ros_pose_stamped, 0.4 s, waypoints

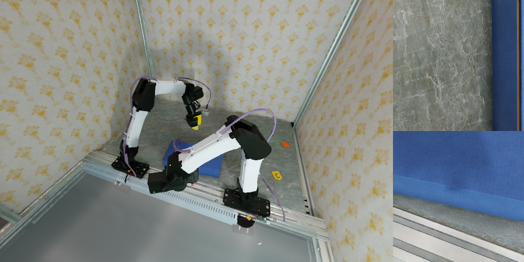R -1 -6 119, 71 27 -65, 34 -94 -1, 86. L 321 29 132, -20 -44 -88, -95 -13 28, 85. Camera -395 -209 710, 73 25 -64, 32 -95 0
right_pose: {position: {x: -0.0012, y: -0.0056, z: 0.1191}, orientation: {x: -0.894, y: -0.157, z: -0.412, w: 0.078}}
right_gripper: {position: 0.0860}
left_pose: {position: {x: 0.3207, y: 0.0287, z: 0.1324}, orientation: {x: 0.748, y: -0.615, z: 0.064, w: 0.242}}
left_gripper: {position: 0.0853}

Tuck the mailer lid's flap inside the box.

right_pose: {position: {x: 0.0032, y: -0.0161, z: 0.1277}, orientation: {x: -0.884, y: -0.169, z: -0.429, w: 0.074}}
left_pose: {position: {x: 0.3181, y: 0.0253, z: 0.1449}, orientation: {x: 0.742, y: -0.614, z: 0.077, w: 0.260}}
left_gripper: {position: 0.0860}
